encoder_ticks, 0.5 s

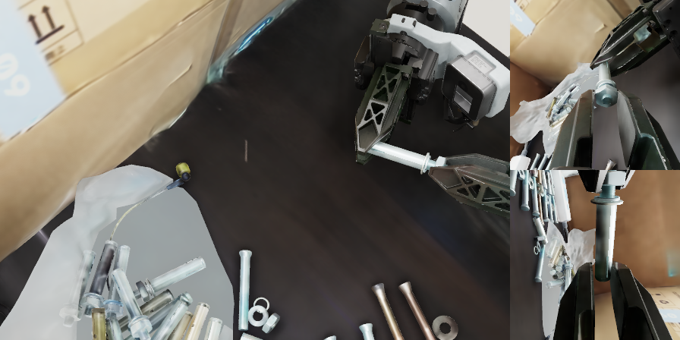R joints 6 -21 0 -13 -64 -25 -7, 272 -132 100, 90 44 -1, 8 -13 99, 10. L joints -23 28 -39 -19 16 2 -23, 245 -74 110, 42 -90 -16, -73 -22 -65, 16. Camera 503 12 562, -29 -35 -89, -77 64 0
2120,1807,2044,1898,1315,1768,1972,10,1785,2369,1606,1833,2231,2066,1782,16

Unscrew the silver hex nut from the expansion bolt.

2119,1807,2044,1898,1315,1769,1970,0,1855,2152,1844,1742,1737,2585,1752,1
